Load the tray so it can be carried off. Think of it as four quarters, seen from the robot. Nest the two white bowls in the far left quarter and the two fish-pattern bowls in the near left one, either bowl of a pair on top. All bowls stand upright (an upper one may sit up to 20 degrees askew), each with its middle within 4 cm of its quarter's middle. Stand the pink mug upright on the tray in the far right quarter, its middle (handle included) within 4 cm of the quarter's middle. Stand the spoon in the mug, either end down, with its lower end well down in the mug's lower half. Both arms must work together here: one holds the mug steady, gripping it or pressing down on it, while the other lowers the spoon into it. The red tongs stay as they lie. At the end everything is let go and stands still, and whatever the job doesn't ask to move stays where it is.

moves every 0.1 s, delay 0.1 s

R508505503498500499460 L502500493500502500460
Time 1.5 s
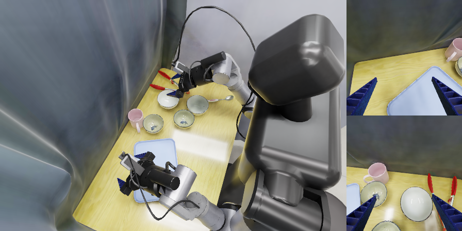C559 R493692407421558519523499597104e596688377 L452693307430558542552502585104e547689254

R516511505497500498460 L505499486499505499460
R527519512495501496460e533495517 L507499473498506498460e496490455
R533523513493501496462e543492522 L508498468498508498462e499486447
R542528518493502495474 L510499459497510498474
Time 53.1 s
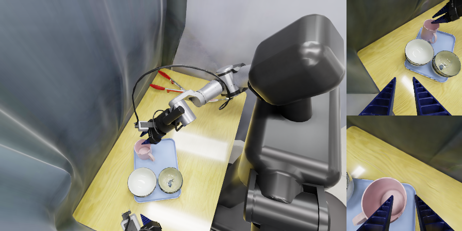C559 R459725350429569483477500597041e562669398 L467691263462567564586500551033e550669214

R536466526502501493500 L498503509
R547478532502501489500 L497506517501501500500
R550492539503501488500 L495509530
R550500539503501487500e527491525 L493512537501502500500
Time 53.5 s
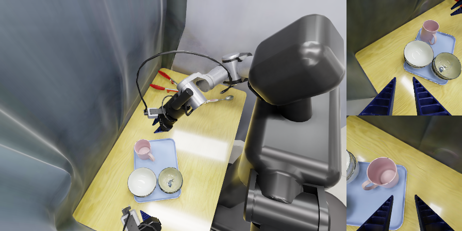C559 R479714363441579486478501597041e569662411 L465693268462567564586500551033e548671216

R552507541504501486500e528492521 L493514547502504501500
R550508541503502487500 L492515551502504501500
R551509541504502486500 L492516554502503501500
R551509541504501486500 L491516555502503501500
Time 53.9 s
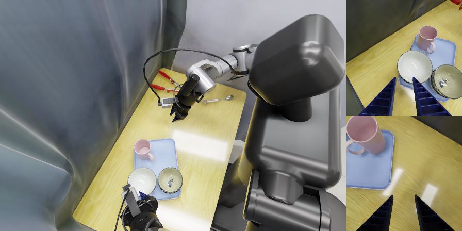C559 R499718377457590490479501598041e579658420 L462699285464566566588500548033e544676223

R550509541503501486500 L492517555502504500500
R551510542504502486500 L491517554502504500500
R551509542504502486500 L491517554502503500500
R552509541504501485500e526488508 L491517554502503500500
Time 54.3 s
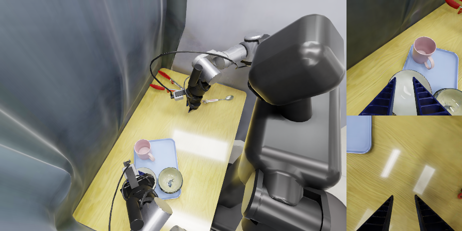C559 R520722393477597494480501598041e589650426 L458706307466564569590500544033e537681234

R551510543504502485500e524489506 L492516552502504500500
R552510542504502485500 L492516550501504500500
R552511543504502485500 L493514541
R551512541504502486500 L495511534501502501500
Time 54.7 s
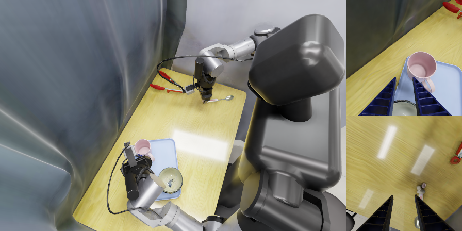C559 R542726410499600499481501598041e599645430 L455713327469563571592500540033e530683246

R546514536504502487500 L496508524
R540515530503501489500 L498506519
R526515520502501493500 L498503510e493497500
R515515512501501496500 L500501504e494496494
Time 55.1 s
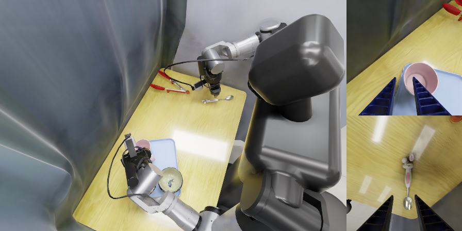C559 R560732424516599503483500599041e604641430 L453716337469562572592500539033e528684252

R506509504
R503503502
hold
hold
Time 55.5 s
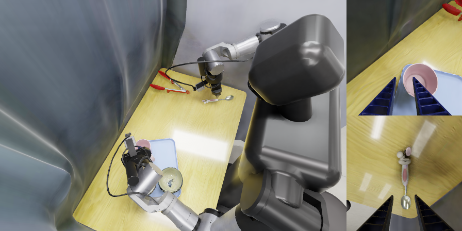C559 R561735424517598503483500599041e604642430 L453717337469562572592500539033e527683251

R499510501 L499508503
R498519501 L497518506
R498526500 L498525508
R497529502 L497527509
R498524501 L498523507
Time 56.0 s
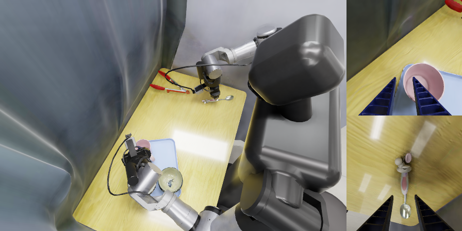C559 R560743425517599503483500599041e603647428 L452724339469562572592501539033e527683253

R499516501 L499518506e494498500
R499511501 L499509504e494497496
R500509501 L500503500
R500504501
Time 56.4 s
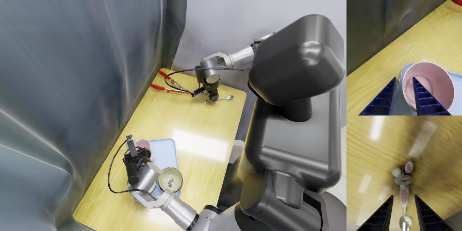C559 R560749425517598503483500599041e601651427 L451730341469562572592500539033e526683254

hold
hold
hold
R500500501501500500460 L500500500501501500468
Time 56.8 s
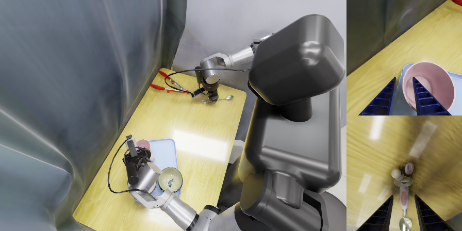C559 R560750425517598503483500599041e601652426 L451730341469562572592500539033e526683253

R500500501501500500460 L500500500500501500468
R500500499500500500473 L499501499500500500482
R500500499500500500483 L500501500500500500493
R500500499500500500483 L500501499500500500493
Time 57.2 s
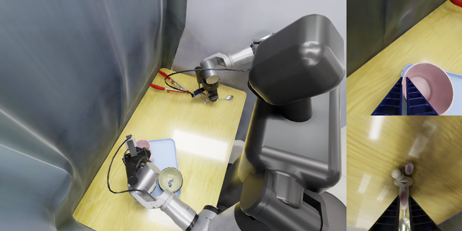C559 R560750425517598504483499599017e601652426 L451729341470562573592500538009e525683253

R500500499500500500483 L501502499500500500493
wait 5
R500489500
R500478500
R492462499499501503490
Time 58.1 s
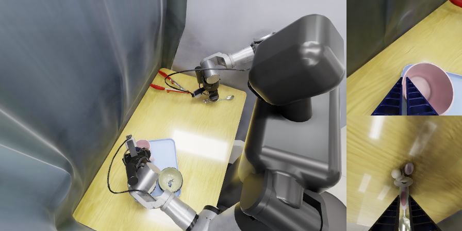C559 R560747424518598503483500599017e602650427 L451729341469561573592500538009e526683253

R487453494498501505490
R472453485496502512490
R460458476494503518490
R452466471493504521490
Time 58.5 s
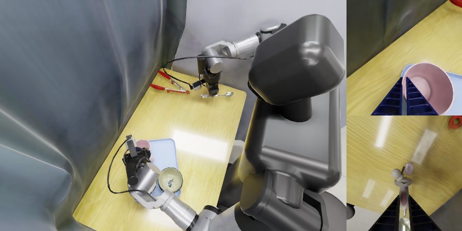C559 R552730419506600498486503599017e605641430 L451729341469561573592500538009e526683253

R450473468492504522490e510502498
R450475467492504522490e509509496
R449475467491505523490
R448474467491504523490
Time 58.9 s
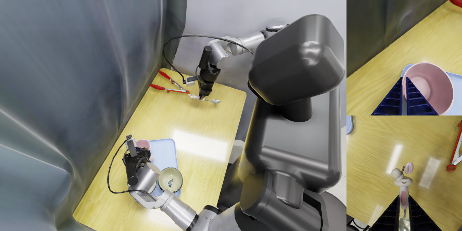C559 R531719406474596487491511599017e608642430 L451729341469561573592500538009e526683253

R450474467492504522490
R449474466491505522490
R450474465491504523490
R450474466491504523490
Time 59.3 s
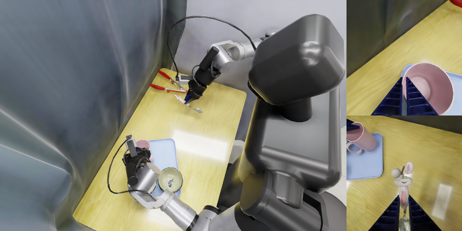C559 R507707391440577478492521597017e608652425 L451729341469561573592500538009e526683253

R450474466491505522490e493543474
R451475465491505522490e489546468
R452475464490504522490
R451480465491504519490
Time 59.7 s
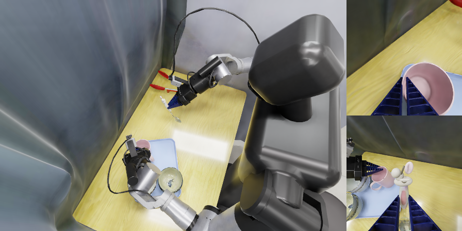C559 R488697378419553476491529595017e605666415 L451729341469561573592500538009e526683253

R450484466493504517490
R449489464494502514490
R449496464495502510490
R455502470497501506490e463515463
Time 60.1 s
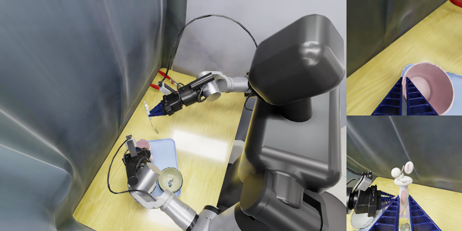C559 R467691364408530476488536592017e594680399 L451729341469561573592500538009e526683253

R462506473499500503490
R472506484
R481504488
R491503496
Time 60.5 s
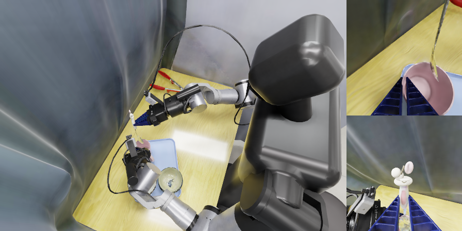C559 R453692354406526476487537592017e582683388 L451729341469561573592500538009e526683253

R497501498
hold
Re499498505
Re500498505
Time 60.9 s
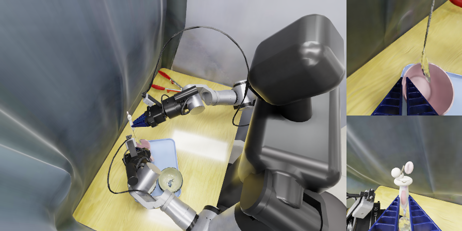C559 R452692353406526476487537592017e580683387 L451729341469561573592500538009e526683253

hold
hold
hold
hold
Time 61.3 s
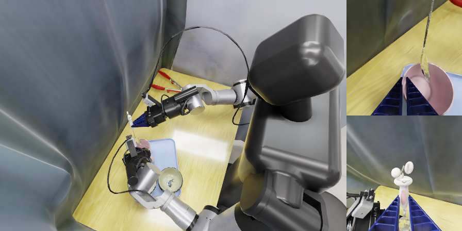C559 R452692353406526476486537592017e580683387 L451729341469561573592500538009e526683253

R502511499
R503522496
R505535493
R505536491
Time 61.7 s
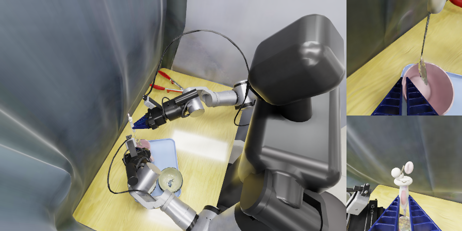C559 R452699352406525476486537592017e582684386 L451729341469561573592500538009e526683253

R506538491
R505537491
R504531492
R504525494
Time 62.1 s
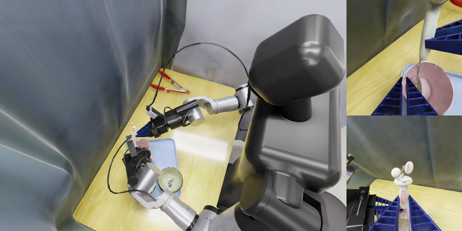C559 R454713349406526476487537592017e584685383 L451729341469561573592500538009e526683253

R503517496e500500501
R503513496e499499502
R501506498
R500502499
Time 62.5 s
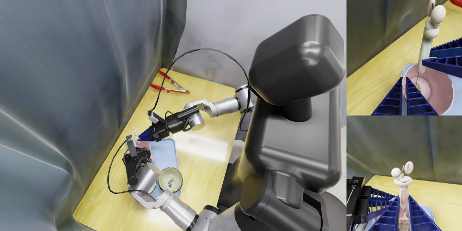C559 R455719348406526476487537592017e584686382 L451729341469561573592500538009e526683253

hold
hold
hold
R500500500500500500521
R500500500500500500521
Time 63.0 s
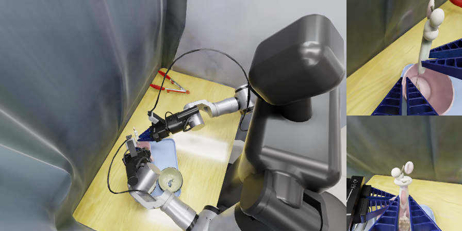C559 R455719348406526476487537592019e584685382 L451729341469561573592500538009e526683253

R500500500500500500517
hold
hold
hold
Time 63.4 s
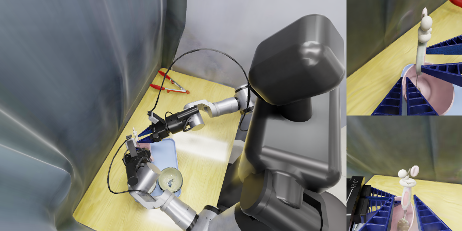C559 R455718348406526476487537592037e585686383 L451729341469561573592500538009e526683253

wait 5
R509498502 L501501500500500499521
R517496504 L501501500500500499521
R527490508 L500500500500500500515
R532484512
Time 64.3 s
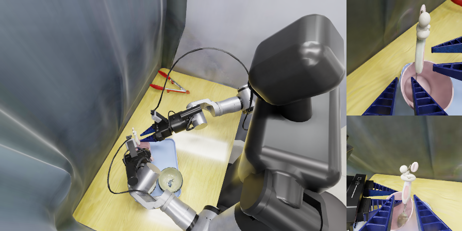C559 R460717349407526476487537592037e589686384 L451730341470562573592500538027e526683253

R532474518 L501488498
R529466522 L502477495
R523466520 L505465484
R519471517 L509459475
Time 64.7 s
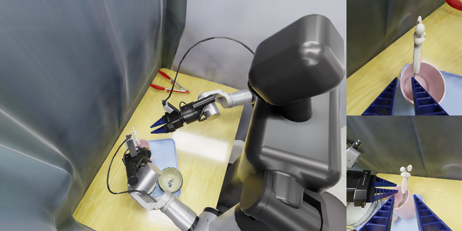C559 R472707356407526476487537592037e601683392 L453724339470562573592499538028e526682250

R514480512 L511463469e505493468
R509486509 L512470467
R505493504 L510481474
R501497502 L506487483
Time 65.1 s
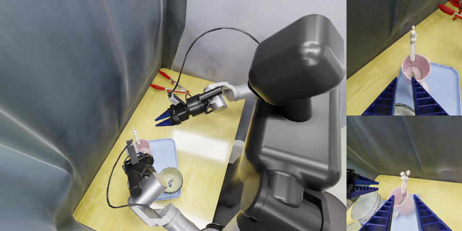C559 R477700361406526476486537592037e606681397 L458710326470562573592500538028e529680239

L503494492
L500497497
hold
hold
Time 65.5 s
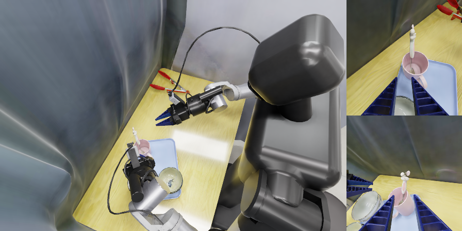C559 R478700361406526476486537592037e607680397 L459709324470562573592500538028e530679236

hold
hold
hold
hold
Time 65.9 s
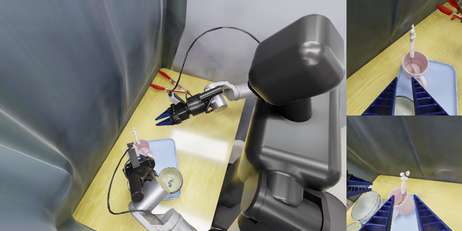C559 R477700361406526476487537592037e607680397 L459709324470562573592500538028e530679236

hold
hold
hold
hold
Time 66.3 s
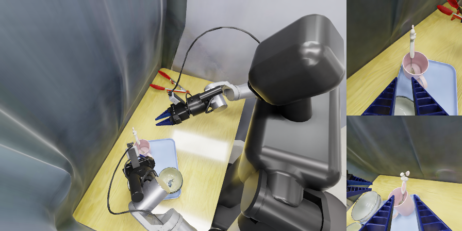C559 R477700361406526476487537592037e607680397 L458708324470562573592500538028e530679236

hold
hold
hold
hold
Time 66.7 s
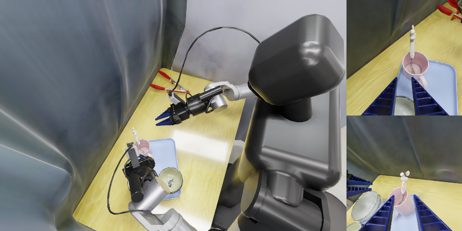C559 R477700361406526476487537592037e607680397 L458708324470562573592500538028e530679236

done
